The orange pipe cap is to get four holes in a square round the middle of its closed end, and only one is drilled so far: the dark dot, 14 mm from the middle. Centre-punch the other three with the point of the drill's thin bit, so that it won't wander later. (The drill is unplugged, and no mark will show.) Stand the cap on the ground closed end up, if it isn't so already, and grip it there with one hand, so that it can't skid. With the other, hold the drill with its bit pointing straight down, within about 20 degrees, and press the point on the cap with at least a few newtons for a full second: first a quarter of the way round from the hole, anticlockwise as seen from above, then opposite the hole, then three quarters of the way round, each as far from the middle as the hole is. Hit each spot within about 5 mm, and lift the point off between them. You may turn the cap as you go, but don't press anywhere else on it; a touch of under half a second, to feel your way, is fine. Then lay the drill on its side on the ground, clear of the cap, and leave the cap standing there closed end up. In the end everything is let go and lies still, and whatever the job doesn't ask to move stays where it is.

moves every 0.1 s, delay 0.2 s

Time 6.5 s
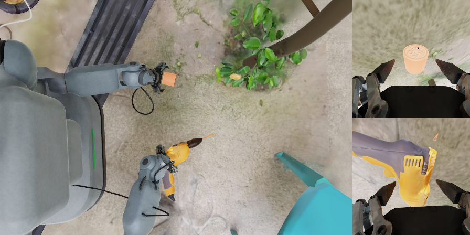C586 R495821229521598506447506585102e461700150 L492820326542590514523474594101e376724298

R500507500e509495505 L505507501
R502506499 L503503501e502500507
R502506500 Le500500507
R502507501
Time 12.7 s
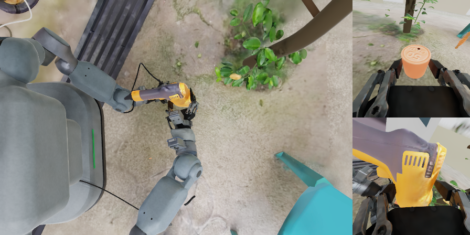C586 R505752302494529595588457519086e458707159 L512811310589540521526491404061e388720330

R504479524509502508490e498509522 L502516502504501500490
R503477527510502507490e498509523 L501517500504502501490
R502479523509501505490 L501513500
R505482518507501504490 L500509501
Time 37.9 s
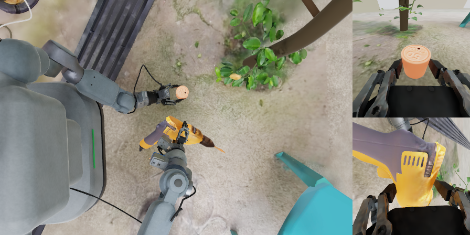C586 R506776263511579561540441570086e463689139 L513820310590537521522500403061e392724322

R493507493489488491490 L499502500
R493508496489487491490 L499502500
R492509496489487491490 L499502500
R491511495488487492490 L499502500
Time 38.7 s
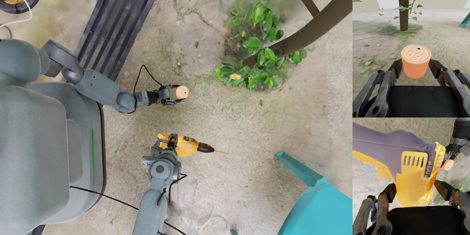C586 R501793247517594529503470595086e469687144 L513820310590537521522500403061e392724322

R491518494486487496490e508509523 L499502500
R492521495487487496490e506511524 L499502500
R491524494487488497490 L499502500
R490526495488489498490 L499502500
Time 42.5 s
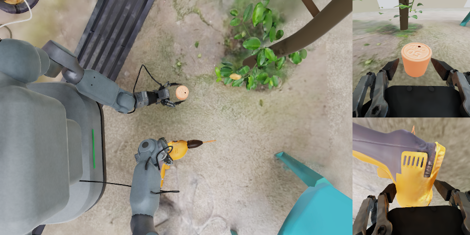C586 R493825236522597496468512594086e472699167 L512821310590538521522501403089e392724321

R498503497499500500506
R497504496
R497503497
R498502497
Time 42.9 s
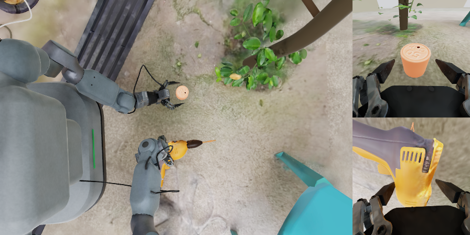C586 R494824237523597496468512594100e472699167 L513821310590538521522501402101e392724322

R499502498
R496490499 L497491499
R494477500 L495482499
R492462504 L494473497
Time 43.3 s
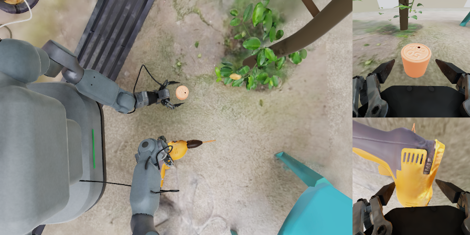C586 R493825236523597495468512594100e472699166 L512820310590538521523501403101e391723322

R492454506 L494467495
R489447507 L494459495e473488513
R488442507 L494454495e472486514
R493463507 L496462498
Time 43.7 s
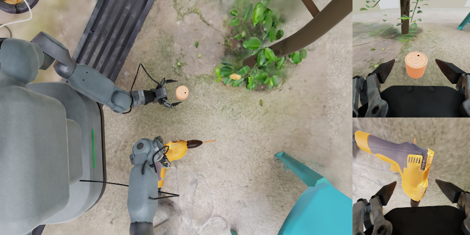C586 R489810236523597494468513594100e474695162 L509810309590538521522502403101e385720328

R498486506 L499474498
L499483498
L499487499
L500489500
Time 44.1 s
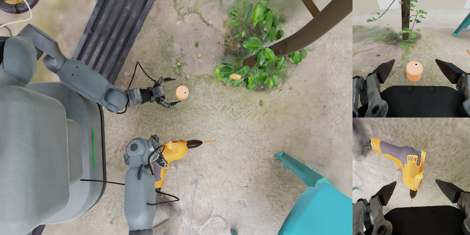C586 R487799238523597495468512594100e475691158 L508797309590538521522501403101e378716333

Re507492503 L500491500
Re508491504 L500491500
R502499502 L499492500
L499492500
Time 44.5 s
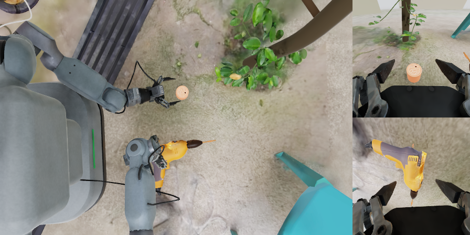C586 R487799237523597495468512594100e476690159 L507793308590538521522501403101e376714334

L500495500
L501497500
Re505494502
Re505494502
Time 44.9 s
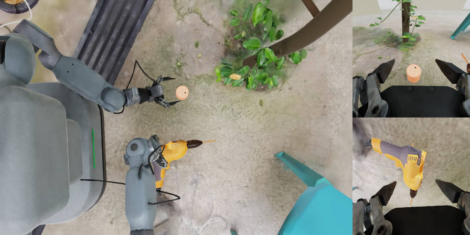C586 R487798238523597495468512594100e477689159 L507791308590538521522500403101e375714335

hold
hold
hold
hold
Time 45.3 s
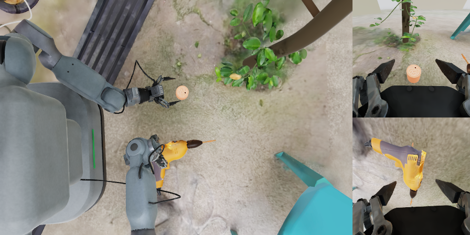C586 R487798238523597495467512594100e478688160 L507791308590538521522501403101e375714335

hold
hold
hold
hold
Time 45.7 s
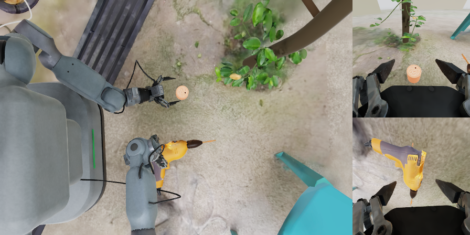C586 R487798238523597495468512594100e478688160 L507791308590538521522501403101e375714335

hold
hold
hold
hold
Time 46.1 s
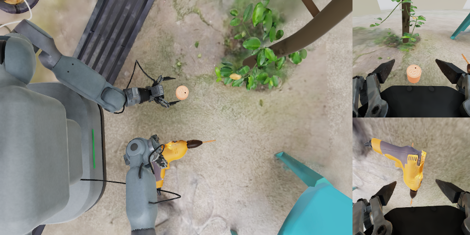C586 R487798238523597495468512594100e478688160 L507791308590538521522501403101e375714335

hold
hold
hold
hold
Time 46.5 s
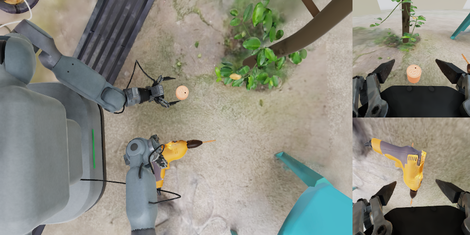C586 R487798238523597495468512594100e478688160 L507791308590538521522501403101e375714335

done
